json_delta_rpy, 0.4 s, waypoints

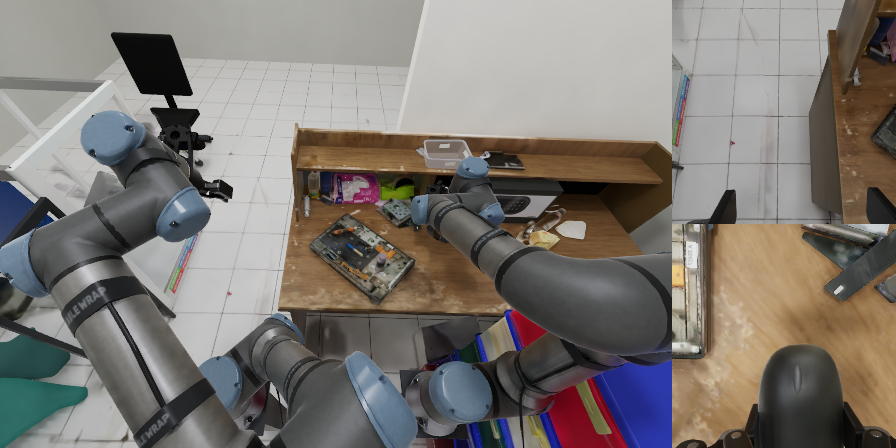R 504 -364 131, 6 -5 -100, 78 -62 8, 55. L 372 328 411, 47 -1 -88, 1 -100 1, 88. Camera -102 27 920, 62 -2 -78, 1 -100 3

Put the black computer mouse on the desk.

{"right": {"position": {"x": -36.5, "y": -36.4, "z": -105.3}, "rotation": {"roll": 0.0, "pitch": -0.2, "yaw": -3.4}, "grip": 0.17}}
